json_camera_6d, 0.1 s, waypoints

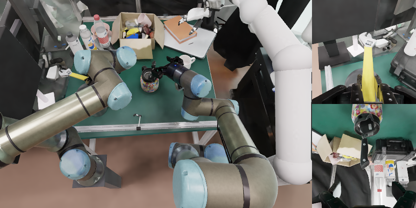R 18 -203 926, -50 -46 73, -82 52 -24, 88. L -310 -120 874, -67 13 73, 30 -85 43, 24. Camera 1054, 0 -46 -89
{"right": {"position": [0.018, -0.203, 0.926], "rotation": [0.269, 0.722, 0.638, -0.822, 0.517, -0.238], "gripper": 0.088}, "left": {"position": [-0.310, -0.120, 0.874], "rotation": [-0.674, -0.511, -0.534, 0.304, -0.850, 0.431], "gripper": 0.024}}

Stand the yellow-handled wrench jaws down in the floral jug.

{"right": {"position": [0.018, -0.203, 0.926], "rotation": [0.269, 0.730, 0.629, -0.823, 0.513, -0.244], "gripper": 0.087}, "left": {"position": [-0.306, -0.119, 0.873], "rotation": [-0.676, -0.528, -0.513, 0.304, -0.835, 0.459], "gripper": 0.000}}
